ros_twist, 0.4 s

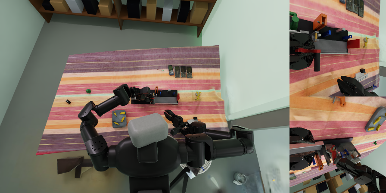R 283 -170 116, 69 57 -44, 63 -17 76, 20. L 401 -62 127, -6 -67 -74, -100 8 1, 8. Camera 66 0 1286, 30 0 -96, -5 -100 -2

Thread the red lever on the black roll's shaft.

right_twist: {linear: {x: 0.000, y: 0.000, z: 0.000}, angular: {x: 0.00, y: 0.00, z: 0.00}}
right_gripper: {position: 0.020}
left_twist: {linear: {x: 0.014, y: -0.001, z: -0.001}, angular: {x: 0.00, y: 0.00, z: 0.00}}
left_gripper: {position: 0.000}
